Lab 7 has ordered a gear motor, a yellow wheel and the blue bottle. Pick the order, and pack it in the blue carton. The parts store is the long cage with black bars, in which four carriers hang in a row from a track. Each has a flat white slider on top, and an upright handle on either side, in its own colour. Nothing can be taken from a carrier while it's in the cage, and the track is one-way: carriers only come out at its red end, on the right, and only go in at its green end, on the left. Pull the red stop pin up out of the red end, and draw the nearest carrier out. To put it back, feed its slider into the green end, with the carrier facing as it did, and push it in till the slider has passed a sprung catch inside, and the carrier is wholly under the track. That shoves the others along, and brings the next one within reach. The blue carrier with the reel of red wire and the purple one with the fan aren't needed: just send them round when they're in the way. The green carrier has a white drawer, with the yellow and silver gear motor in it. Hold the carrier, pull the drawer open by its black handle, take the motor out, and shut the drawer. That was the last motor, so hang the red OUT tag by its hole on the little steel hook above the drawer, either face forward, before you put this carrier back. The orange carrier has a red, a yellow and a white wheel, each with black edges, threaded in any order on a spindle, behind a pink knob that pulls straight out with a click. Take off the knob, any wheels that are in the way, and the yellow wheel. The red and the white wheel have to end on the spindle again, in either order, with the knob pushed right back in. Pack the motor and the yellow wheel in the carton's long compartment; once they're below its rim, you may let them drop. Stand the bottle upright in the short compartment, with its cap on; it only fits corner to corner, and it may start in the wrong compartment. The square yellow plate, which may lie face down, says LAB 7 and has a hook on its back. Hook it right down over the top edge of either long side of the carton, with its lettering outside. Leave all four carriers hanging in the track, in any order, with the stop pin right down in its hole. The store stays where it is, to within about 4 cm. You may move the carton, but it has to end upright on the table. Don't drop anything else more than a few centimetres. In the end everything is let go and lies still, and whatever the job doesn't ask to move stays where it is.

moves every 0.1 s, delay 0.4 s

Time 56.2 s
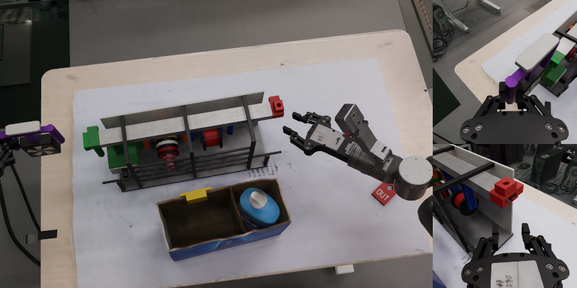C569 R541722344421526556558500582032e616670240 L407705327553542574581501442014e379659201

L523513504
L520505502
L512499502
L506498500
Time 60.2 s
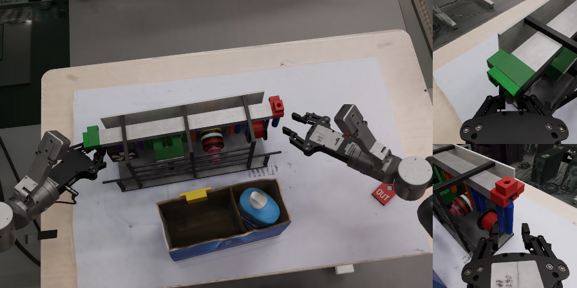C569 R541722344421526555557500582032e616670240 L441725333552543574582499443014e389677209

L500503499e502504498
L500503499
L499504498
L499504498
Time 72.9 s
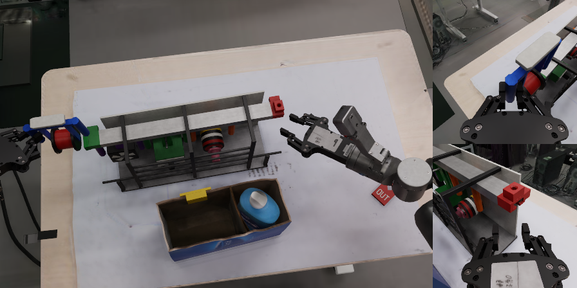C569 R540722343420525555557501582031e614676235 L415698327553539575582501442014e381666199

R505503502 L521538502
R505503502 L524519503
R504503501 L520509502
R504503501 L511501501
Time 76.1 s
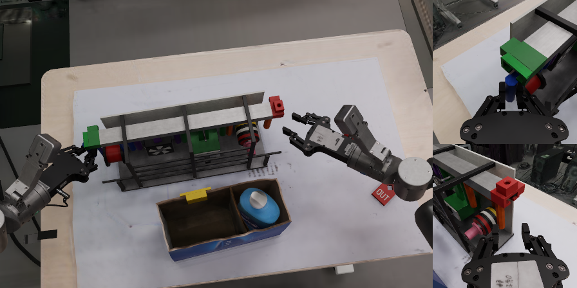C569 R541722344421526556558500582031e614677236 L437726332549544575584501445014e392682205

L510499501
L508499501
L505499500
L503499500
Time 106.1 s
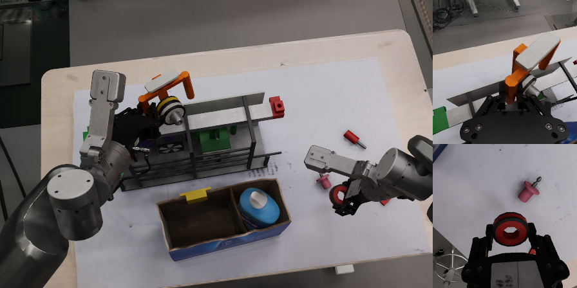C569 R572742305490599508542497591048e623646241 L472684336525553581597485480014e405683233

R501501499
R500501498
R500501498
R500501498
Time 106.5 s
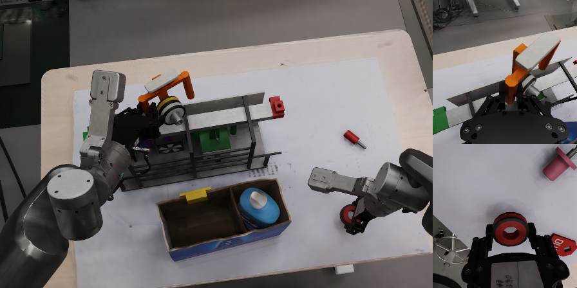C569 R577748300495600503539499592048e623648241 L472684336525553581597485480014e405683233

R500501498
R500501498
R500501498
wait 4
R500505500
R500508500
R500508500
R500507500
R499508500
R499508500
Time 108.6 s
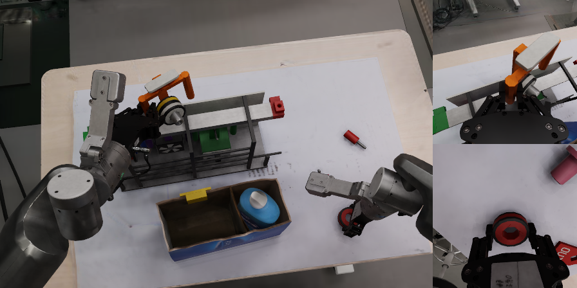C569 R576754299495600503539499592048e622650242 L472684336525553581597485480014e405683233

hold
hold
hold
hold
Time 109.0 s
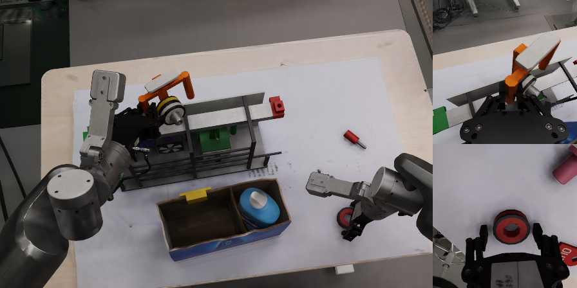C569 R577754299495600502539500592063e622649242 L472684336525553581597485480014e405683233

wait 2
R499488501
R498475501501500500500
R484463513506503505500
R471456522509505509500
R464455527510505511500
R463457527511505511500
R463458527511505511500
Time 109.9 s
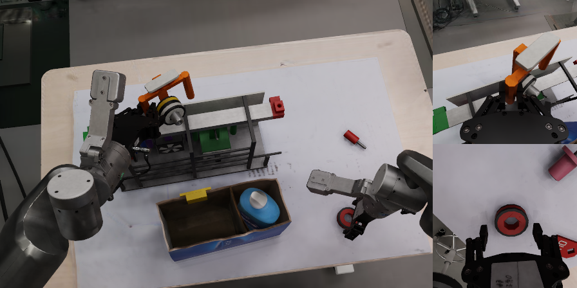C569 R574746300493600504541500591063e623648241 L472684336525553581597485480014e405683233

R462458526511505511500
R461459526511505511500
R459460525511505512500
R458462524512505513500
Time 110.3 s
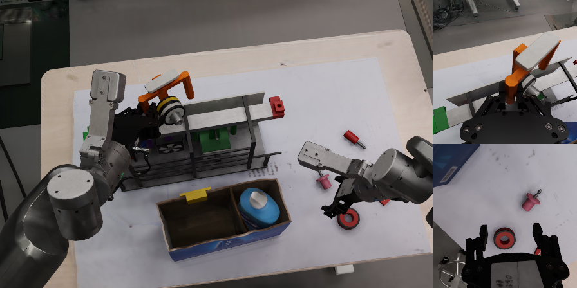C569 R559728310478596519549494587063e623646240 L472684336525553581597485480014e405683233

R456463522512506513500
R453466519513507514500
R449468518514506515500
R447476512514507516500
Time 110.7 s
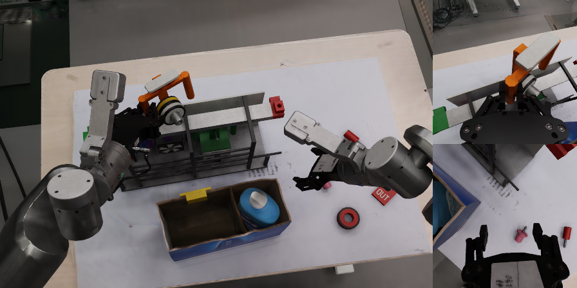C569 R542712321464586536558490581063e622648242 L472684336525553581597485480014e405683233

R445479510515508518500
R445489502514507518500
R446495499514507518500e476545508
R445502495514507517500e469552506
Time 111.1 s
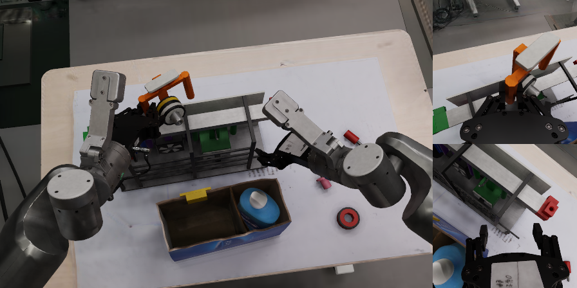C569 R522698329452567557569488571063e618655246 L472684336525553581597485480014e405683233

R445503494513507518500
R456505494509505514500
R467507495506504510500
R484504498503502506500
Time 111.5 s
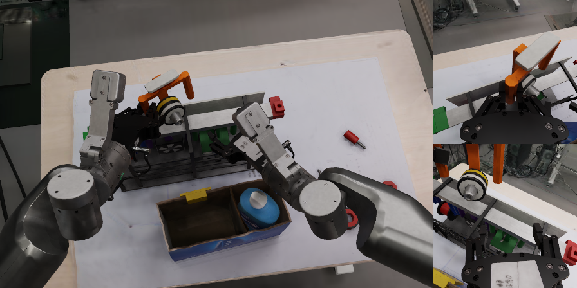C569 R501692331447536576580492560063e610669250 L472684336525553581597485480014e405683233

R494505498
R501501501
hold
hold
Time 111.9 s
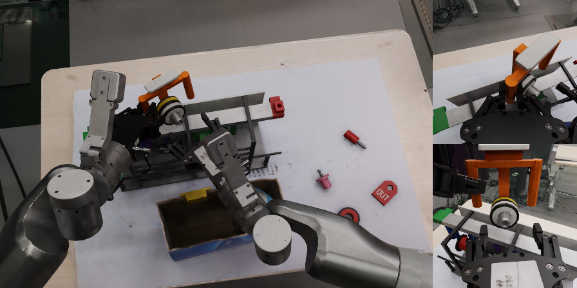C569 R487693329446519582584499555063e599681251 L472684336525553581597485480014e405683233

R496501508
R492502514
R493501513
R495501511
R495501511
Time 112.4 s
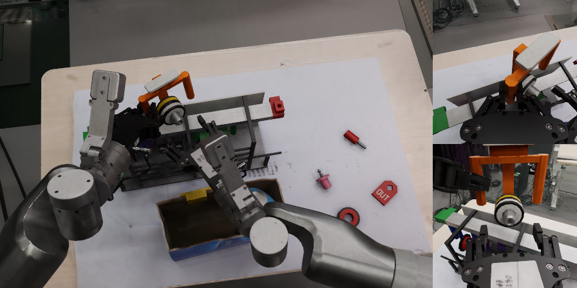C569 R486694330446520582584500555063e597682252 L472684336525553581597486480014e405683233

R496501510
R497500508
R497500507500501500495
R496499507500501500495
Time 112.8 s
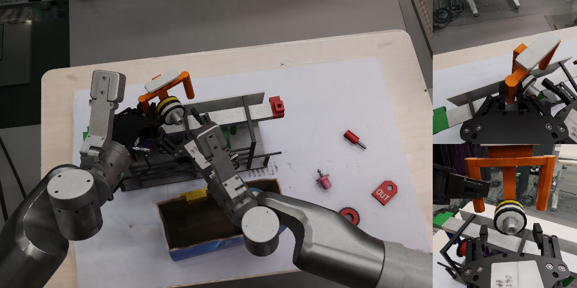C569 R483695335446520582584500555063e594683254 L472684336525553581597486480014e405683233

R496500507
R498500507
R499499504
R500499502
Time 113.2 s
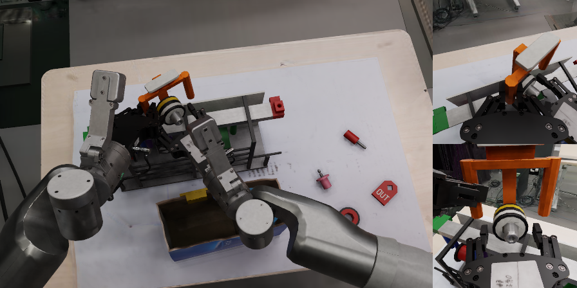C569 R482696337447520582584499554059e592683256 L472684336525553581597486480014e405683233

R501499501500500500460
R501499501500500500460
R501499501500500500460
R501499501500500501460
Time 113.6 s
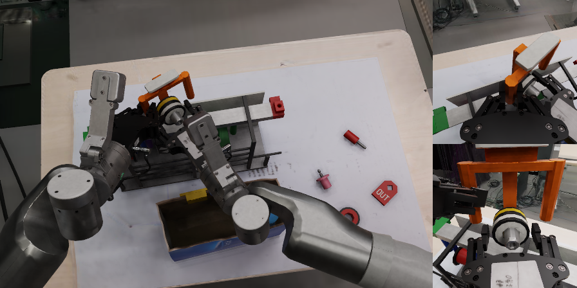C569 R481696339447520582584499554059e590683256 L472684336525553581597486480014e405683233

R501499501500500501460
hold
hold
hold
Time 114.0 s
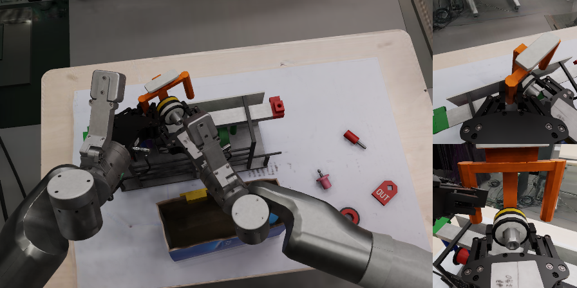C569 R481696339447520582584500555048e591683256 L472684336525553581597486480014e405683233

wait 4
R505498491
R510496483
R512494479
R512494478
R523495480498500498490
R534497482496499496490
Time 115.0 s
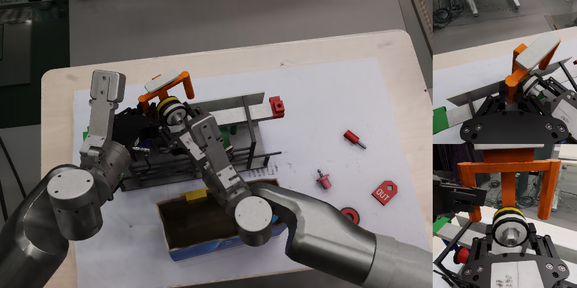C569 R483695336447519582584500554048e593683255 L472684336525553581597485480014e405683233

R547500499493498493490
R554504513490498491490e534472481
R561501522490499490490e529471482
R560503521489499491490
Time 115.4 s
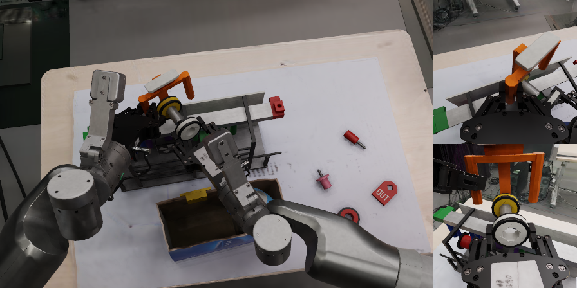C569 R493694328447524581584500555048e603678249 L472684336525553581597485480014e405683233

R561504522490499490490
R560504522490499490490
R560507522488499489490
R560509522487499489490
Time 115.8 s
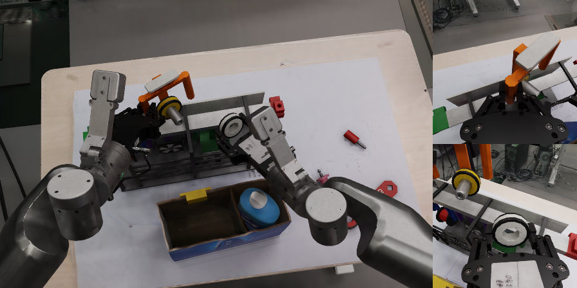C569 R515697334448545573581498559048e615667244 L472684336525553581597485480014e405683233

R557516521486498488490
R554525519484498486490e491496519
R542535514482498485490e484499528
R532541511482497486490
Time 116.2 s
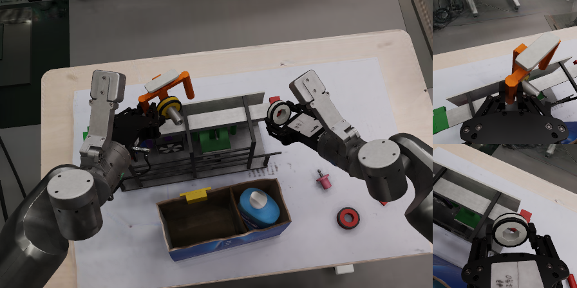C569 R538701342454565561578497563048e619658244 L472684336525553581597485480014e405683233

R519550505481496486490
R512556502481497485490
R503559499481496484490
R501559497481496484490
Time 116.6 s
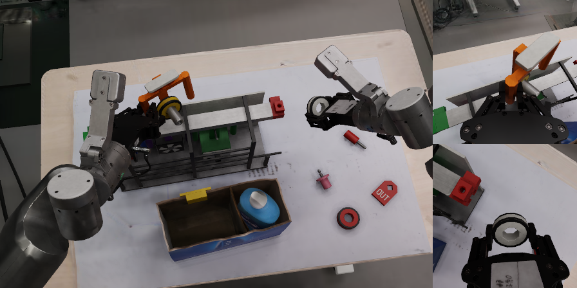C569 R557716348468586540574496567048e613656253 L472684336525553581597485480014e405683233

R500546498485497488490
R502534500489498490490
R503517501495499494490
R500505501
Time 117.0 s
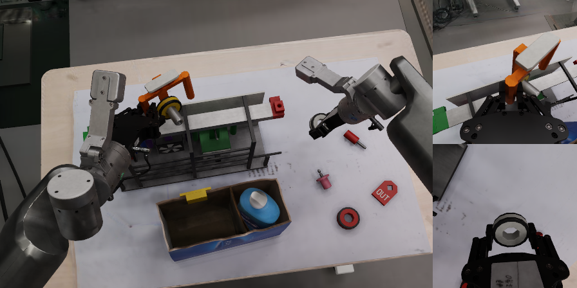C569 R560740348488598513570499572048e599656267 L472684336525553581597485480014e405683233

hold
hold
hold
hold
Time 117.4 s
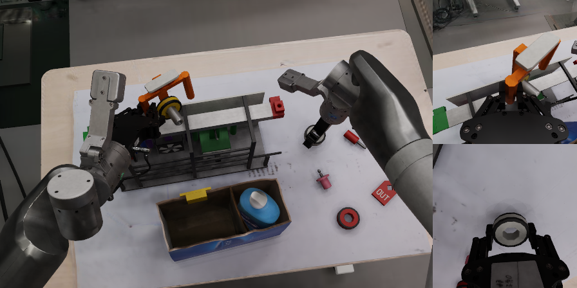C569 R560749347496600503568500573048e586657274 L472684336525553581597485480014e405683233

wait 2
R500504500
R500507500
R500509499
R500509499
R500508499
R499508499
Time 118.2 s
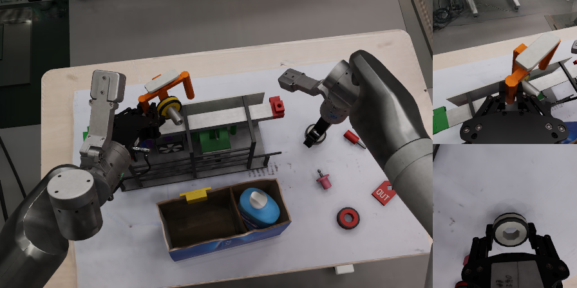C569 R561750348497600504568499573048e585657275 L472684336525553581597485480014e405683233

R499506499
R499503499
hold
R499501500500500501517
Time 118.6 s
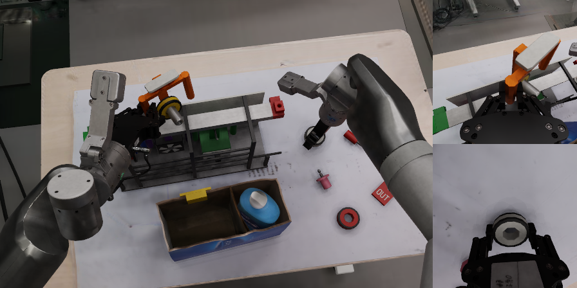C569 R561753348497600504568499573048e584658275 L472684336525553581597485480014e405683233

R499501500500500501517
R500500499500500500514
R499500499
hold
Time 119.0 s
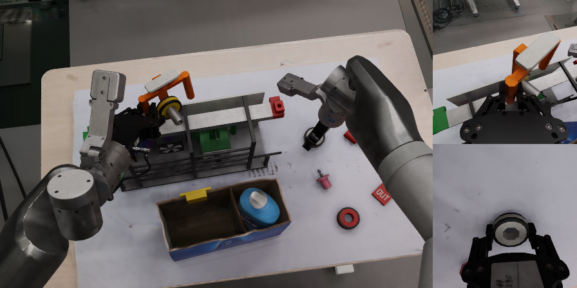C569 R561754348497600504568500573048e583659275 L472684336525553581597485480014e405683233

hold
hold
hold
hold
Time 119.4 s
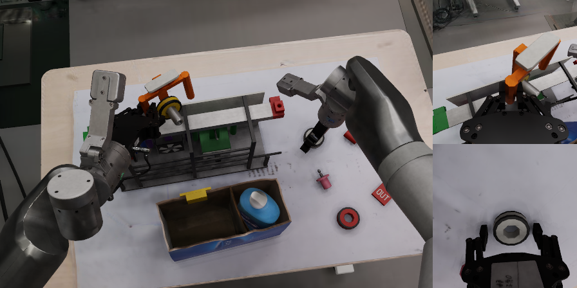C569 R561754348497600504568499574063e584658275 L472684336525553581597485480014e405683233

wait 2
R500488500
R500476500501500501500
R495464499506501506500
R490459496510501511500
R486456492513500514500
R485456490514501516500
R482457488514501516500
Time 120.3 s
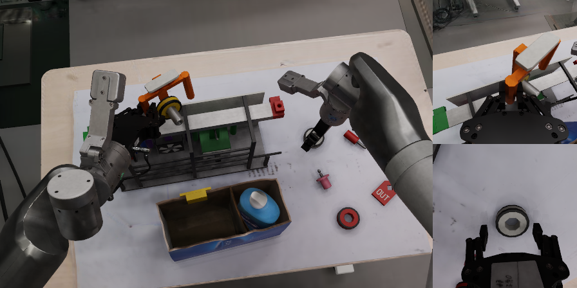C569 R559746347493600507569500573063e591657271 L472684336525553581597485480014e405683233

R481458489515501516500
R473461488516501516500
R471464487516502515500
R463469486515503514500
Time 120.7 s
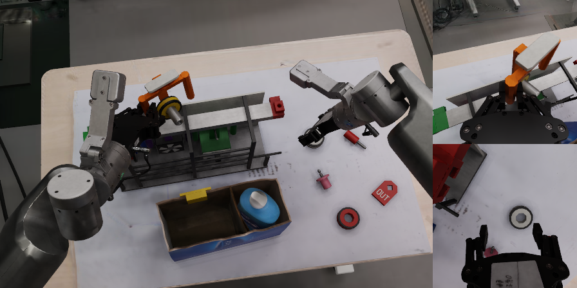C569 R553727344472592526570501571063e608656258 L472684336525553581597485480014e405683233

R460473487515504513500
R453478486515503512500
R451482486514503511500
R447485486513503510500
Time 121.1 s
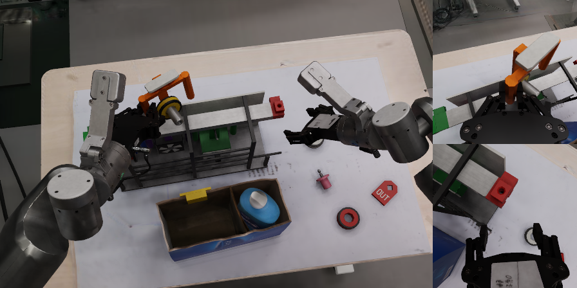C569 R541711340454575548573501569063e617659246 L472684336525553581597485480014e405683233

R446487487513504510500
R444488487513504510500
R443492486511503510500
R444492487511503510500
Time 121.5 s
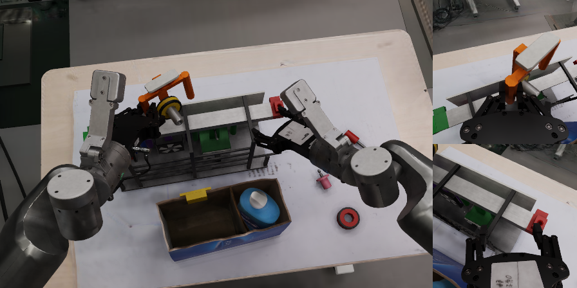C569 R522702336447554566577499563063e617666242 L472684336525553581597486480014e405683233

R445491488511504509500
R455494489508502507500e465534503
R465497491506501506500e471527500
R484500496503502503500
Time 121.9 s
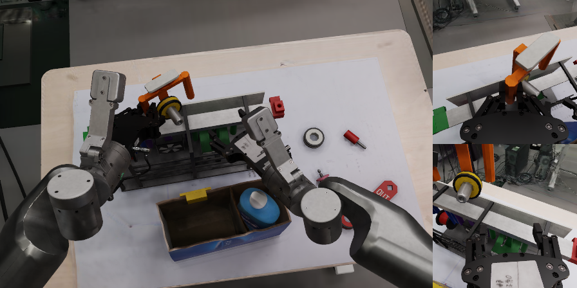C569 R502695333447531579582498557063e608678244 L472684336525553581597486480014e405683233

R492502497
R498501500
hold
hold
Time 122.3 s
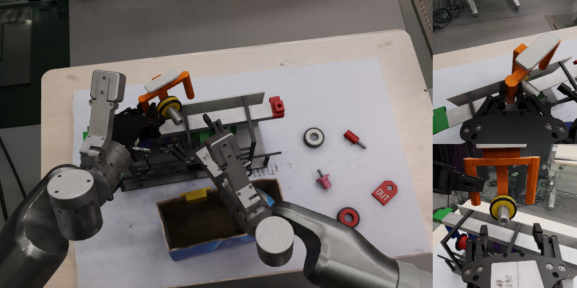C569 R488693329447519583584499554063e597688245 L472684336525553581597486480014e405683233

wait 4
R494503510
R489505518
R491503515
R492501513
R492502513
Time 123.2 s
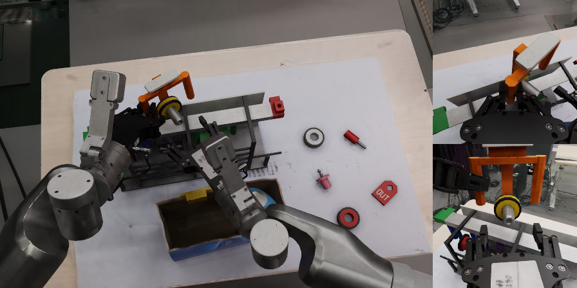C569 R487694330447519583584499554063e595689246 L472684336525553581597486480014e405683233

R493502512
R494502509
R496501506
R497500505500499501495
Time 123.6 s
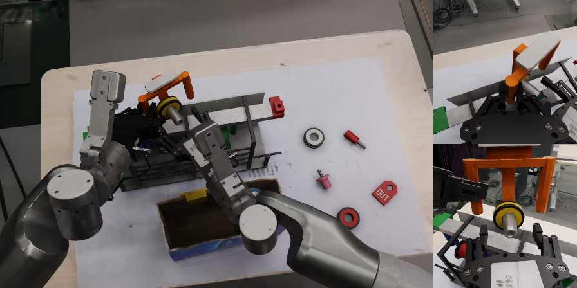C569 R483695336447520583584499554063e590690249 L472684336525553581597486480014e405683233

R497500506500500500495
R497501507
R496501506
R497501505
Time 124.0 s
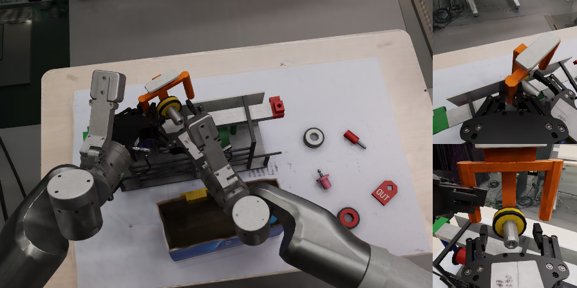C569 R481696339447519582584499554062e587690251 L472684336525553581597486480014e405683233

R498500502
hold
R499500500500499501460
R500500500500499501460
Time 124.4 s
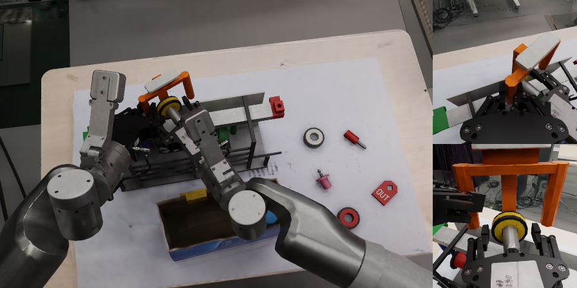C569 R480697341447520583584499554059e586690252 L472684336525553581597486480014e405683233

R501500500500500500460
R501500500499501500460
R501500500499500500460
hold
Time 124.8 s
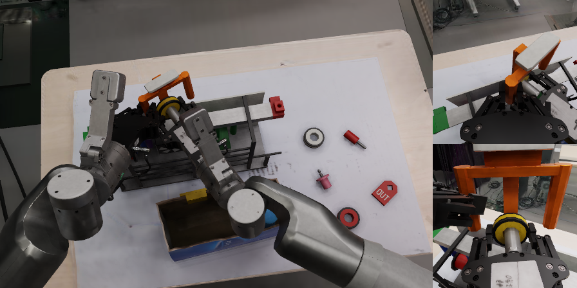C569 R479696341447519582584499555048e586690252 L472684336525553581597486480014e405683233

Re498503497
Re498503497
hold
hold
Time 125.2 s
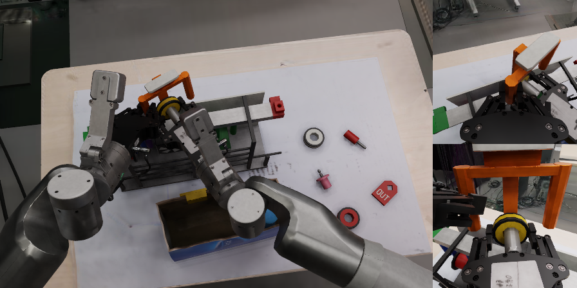C569 R479696341447520582584499555048e586690252 L472684336525553581597486480014e405683233

hold
R505498493
R510496485
R512495481
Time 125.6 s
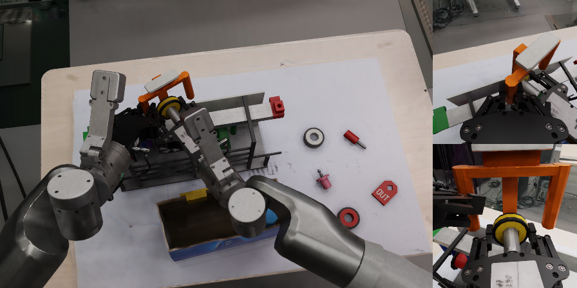C569 R479696341447520582584499555048e586691251 L472684336525553581597486480014e405683233

R512495481
R512495481
R513495481
R513497473496498499490
R512499466491496498490e519496482
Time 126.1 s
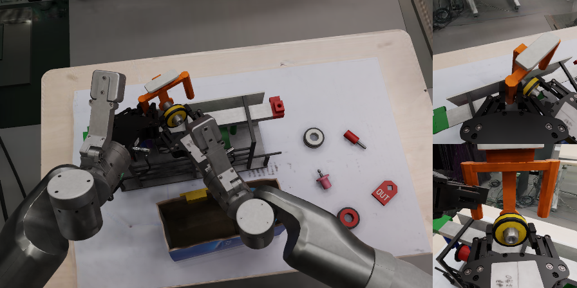C569 R483695335446520582584500555048e591690248 L472684336525553581597486480014e405683233

R506502467486493497490e514496488
R501506471482491497490
R499504474481490497490
R498503476481490497490
